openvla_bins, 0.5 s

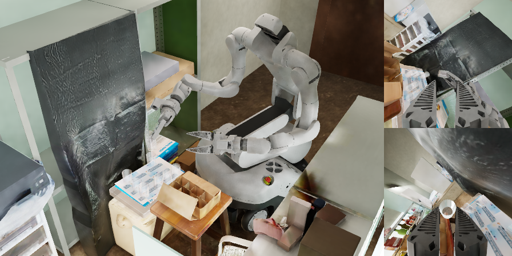R -190 51 1882, -41 76 -51, -41 35 84, 49. L -10 63 1793, -96 -5 29, 4 -100 -3, 62. Camera 1272, 0 -83 -56

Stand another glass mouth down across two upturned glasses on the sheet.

154 95 111 57 137 110 80 96 120 118 177 120 150 133
